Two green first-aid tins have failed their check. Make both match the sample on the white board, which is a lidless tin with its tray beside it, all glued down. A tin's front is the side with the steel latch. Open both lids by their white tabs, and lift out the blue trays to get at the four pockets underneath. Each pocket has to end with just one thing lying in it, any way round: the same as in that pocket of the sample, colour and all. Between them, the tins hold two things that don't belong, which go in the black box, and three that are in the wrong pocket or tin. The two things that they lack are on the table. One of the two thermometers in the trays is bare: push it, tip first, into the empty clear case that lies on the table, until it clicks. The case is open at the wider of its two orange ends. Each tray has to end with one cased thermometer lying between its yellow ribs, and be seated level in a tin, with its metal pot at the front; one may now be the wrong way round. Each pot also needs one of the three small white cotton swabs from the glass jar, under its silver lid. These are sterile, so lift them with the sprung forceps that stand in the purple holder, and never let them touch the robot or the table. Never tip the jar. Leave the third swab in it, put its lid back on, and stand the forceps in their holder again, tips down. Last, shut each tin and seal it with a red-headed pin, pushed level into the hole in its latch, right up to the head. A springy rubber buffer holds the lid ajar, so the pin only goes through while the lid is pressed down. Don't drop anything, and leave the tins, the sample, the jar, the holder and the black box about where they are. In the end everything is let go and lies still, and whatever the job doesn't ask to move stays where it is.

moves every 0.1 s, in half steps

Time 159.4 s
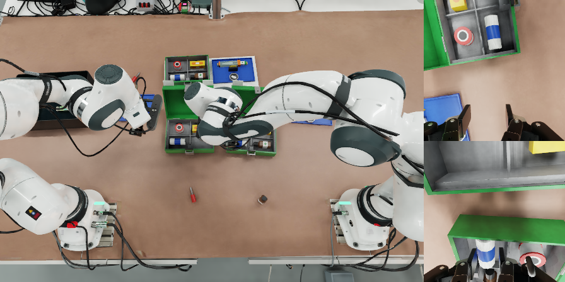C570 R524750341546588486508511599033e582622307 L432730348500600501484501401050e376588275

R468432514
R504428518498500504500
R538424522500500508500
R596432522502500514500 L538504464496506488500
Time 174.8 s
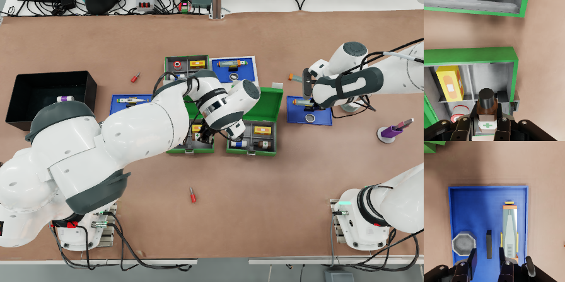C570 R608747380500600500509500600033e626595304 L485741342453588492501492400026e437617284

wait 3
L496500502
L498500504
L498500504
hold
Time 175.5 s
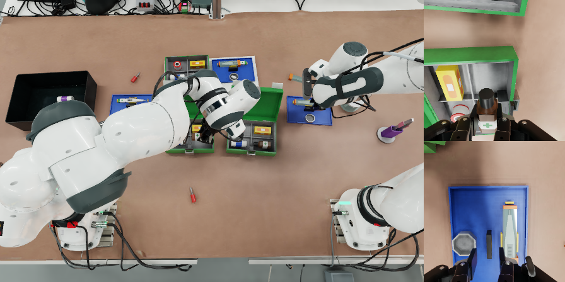C570 R608747380500600500509500600033e626595304 L485741342453588492501492400026e437617285

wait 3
L500506500
L500512498
L500518498
L502522498
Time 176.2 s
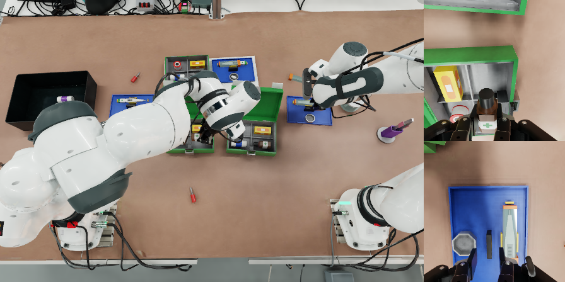C570 R608747380500600500509500600033e626595304 L485742341452587492501491400026e437618285

L504522498
L506522500
L508522500
L508524500
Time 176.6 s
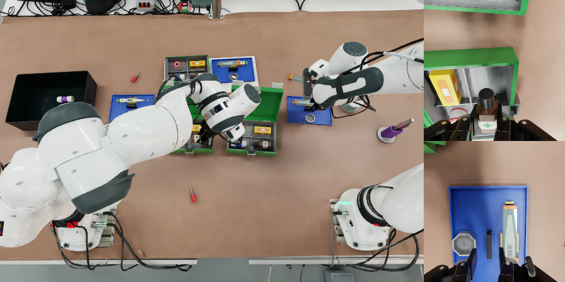C570 R608747380500600500509500600033e626595304 L484745341451587492500491400026e438619285

L508524498
L510524498
L510524498
L510524498
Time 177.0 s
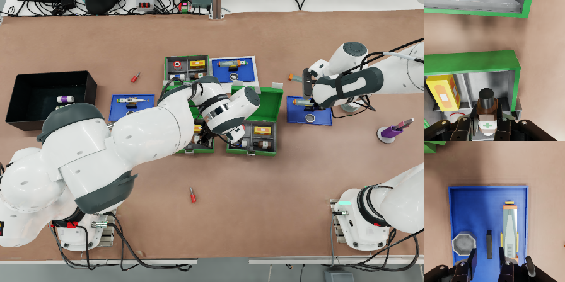C570 R608747380500600500509500600033e626595304 L484747341450587493500492400026e439621285

L510526498500498494490
L510526498500498494490
L508526498500498494490
L508526496500496494490
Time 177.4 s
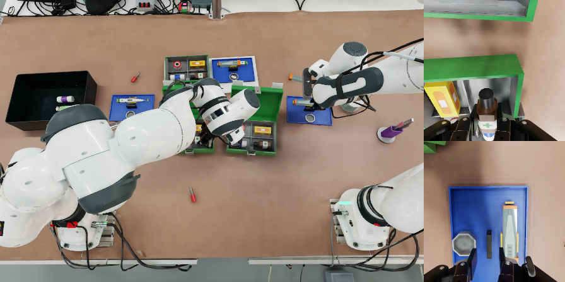C570 R608747380500600500509500600033e626595304 L484750341450587494499492400026e440622285

L508526496500496494490
L508526496498496494490
L508528494498496494490
L510524494498496494490
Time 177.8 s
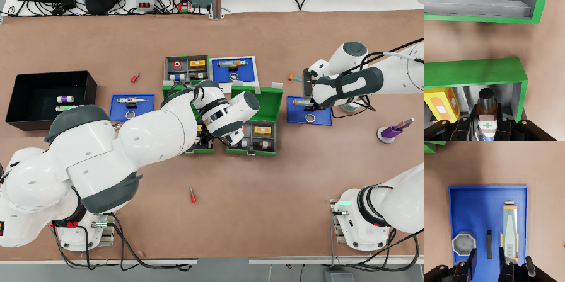C570 R608747380500600500509500600033e626595304 L484753342450586494499493400026e441623285

L510524494498496494490
L512524494498494494490
L512520494498494492490
L512520494498494492490
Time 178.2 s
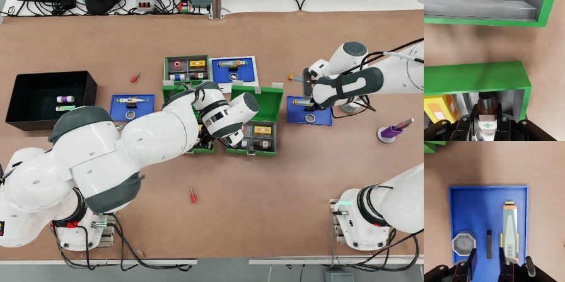C570 R608747380500600500509500600033e626595304 L484755342450586495498493400026e442625285

L512520492498494492490
L512522492498494494490
L512522492498494494490
L512520492498494494490
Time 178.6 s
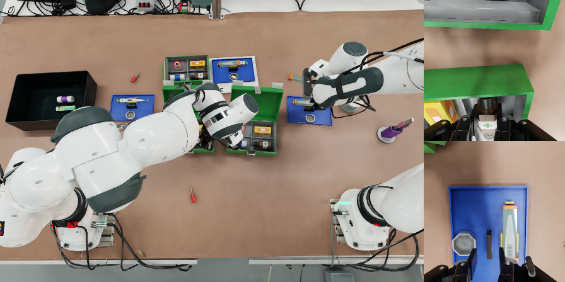C570 R608747380500600500509500600033e626595304 L484756342450586495498493400026e443625286

L512516492498494492490
L512516492498494492490
L512516492498494492490
L512516492498494492490
L512516492498494492490
L512516492498494492490
L500500500500500500490
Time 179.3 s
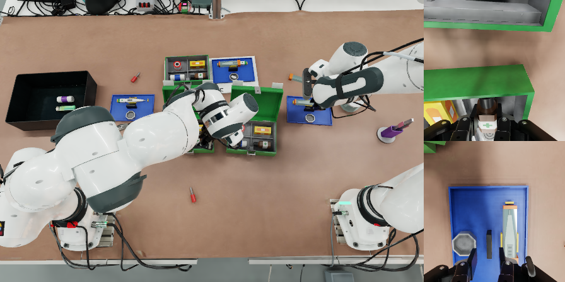C570 R608747380500600500509500600033e626595304 L484757342450586494499493400026e443625286

hold
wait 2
L500500500500500500514
L500500500500500500507
L500500500500500500507
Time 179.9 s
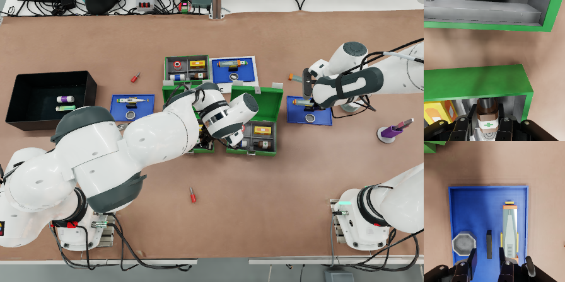C570 R608747380500600500509500600033e626595304 L484757342450586494499492400033e443625286

hold
hold
hold
hold
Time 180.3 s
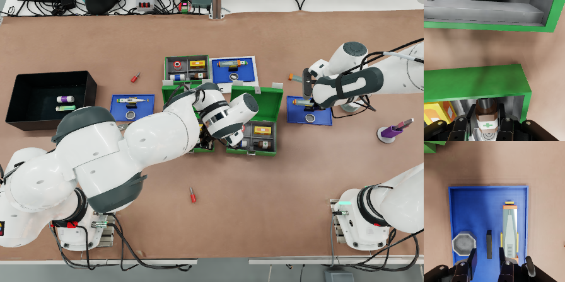C570 R608747380500600500509500600033e626595304 L484757342450586494499493400033e443626286

hold
hold
hold
hold
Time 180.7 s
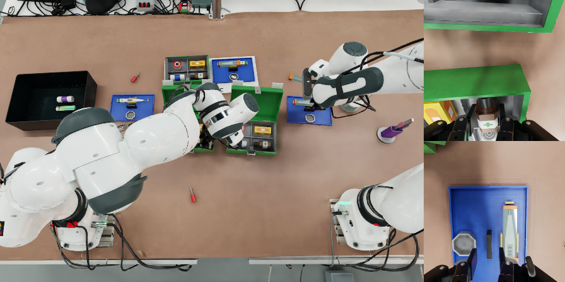C570 R608747380500600500509500600033e626595304 L484756342450586494499493400033e443626285

hold
hold
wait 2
R500506502500500500485
R500512502500500500485
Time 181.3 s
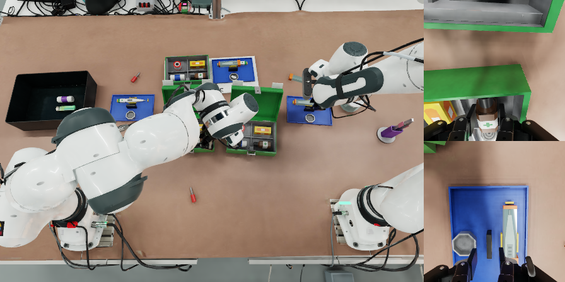C570 R608747380500600500509500600033e626595304 L484757342450586494499493400033e443626285

R500518502500500500486
R500520502
R500526502
R500530504
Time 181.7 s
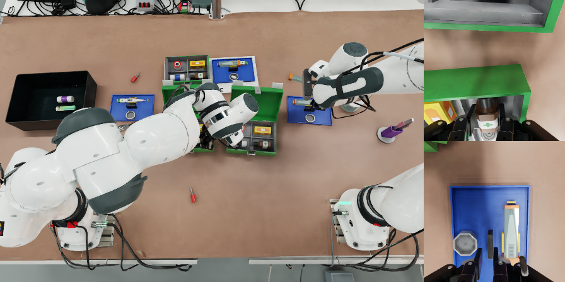C570 R608747380500600500508500600018e626595304 L484757342450586494499493400033e443626285

R500536506
R500534508
R500532510
R500528512
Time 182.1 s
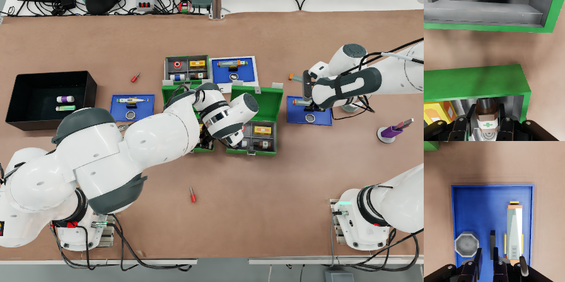C570 R608749379500600499508501600018e626596305 L484757342450586494499493400033e443626285

R498526514
R498524514
R500522512
R500518510
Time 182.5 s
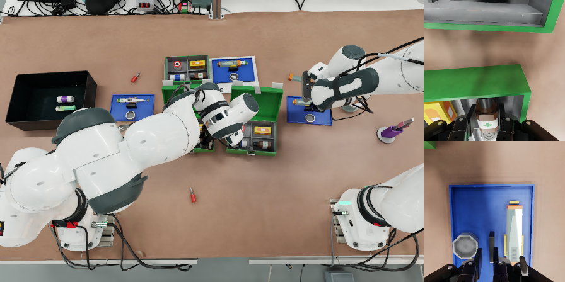C570 R608750379500600499508501600018e625596306 L484757342450586494499493400033e443626285

R500514512
R498512512
R498512512
R498514512
R498516512
R498516512
R498516512
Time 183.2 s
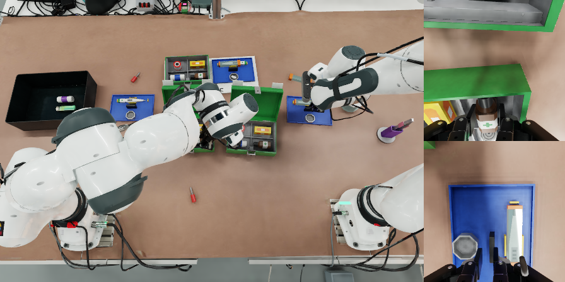C570 R608751379500600499508501600018e625596306 L484757342450586494499493400033e443626285

R498516512
R498514512
R500514510
R500510510
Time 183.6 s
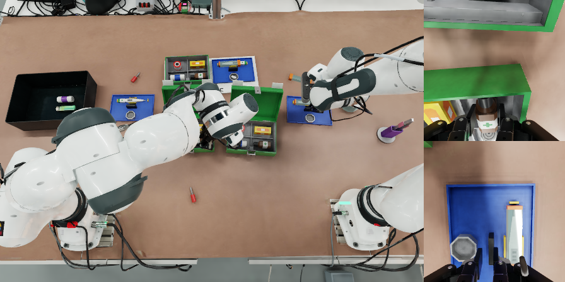C570 R608752379500600500509500600018e624597307 L484757342450586494499493400033e443626285

R500506510
R498502510
R498500510
R498500510
R498506510
R498512510
R498518510
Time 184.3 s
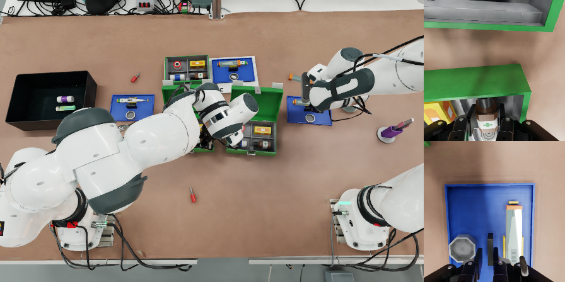C570 R608753379500600500509500600018e623597308 L484757342450586494499493400033e443626285

R498524508
R498522508
R498516508
R498508508
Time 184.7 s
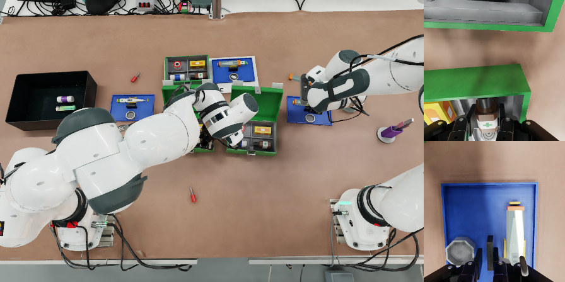C570 R608756379500600500509500600018e622599310 L484757342450586494499493400033e443626285

R498502508
R498500508
R498500506
R498500506
R498500506
R498500506
R498500506500502500481
